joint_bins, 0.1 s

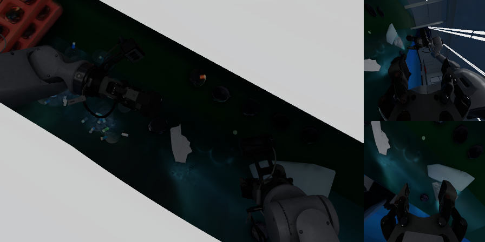R joints -48 -32 34 -113 -32 7 65, 384 -200 122, 27 23 -93, 67 -75 1, 78. L joints 50 -46 -25 -74 -57 -42 -53, 393 84 226, 15 -98 12, -16 9 98, 80. Camera 249 -72 933, 20 11 -97, 51 -86 0

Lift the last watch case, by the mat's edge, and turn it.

123 140 129 122 132 123 122 166 128 128 128 128 128 128 128 172
